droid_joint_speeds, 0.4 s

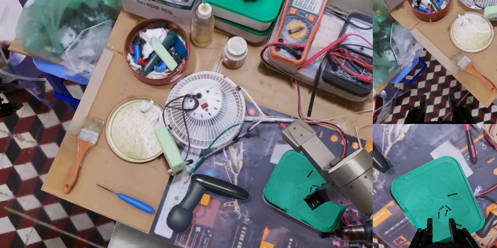R joints 68 54 -103 -110 87 64 -21, 305 -200 99, 0 1 -100, 79 -62 0, 27. L joints -15 108 65 -104 -59 -4 -28, 291 442 173, 38 -37 -85, -71 -70 0, 37. Camera 132 26 1097, 22 7 -97, 31 -95 0

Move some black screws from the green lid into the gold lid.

[0.08, -0.01, -0.09, 0.00, 0.03, -0.04, -0.01, 0.62, 0.00, 0.00, 0.00, 0.00, 0.00, 0.00, 0.00, 0.46]
